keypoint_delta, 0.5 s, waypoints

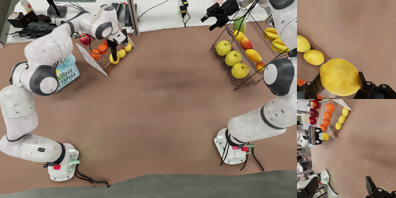R 298 697 734, -71 69 -15, 68 72 8, 89. L -248 951 734, -8 99 -10, 17 -8 -98, 72. Camera 1158, -2 92 40, 100 2 0

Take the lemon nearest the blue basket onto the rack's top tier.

R394597498502344475380400484 L556373456647459551643472464
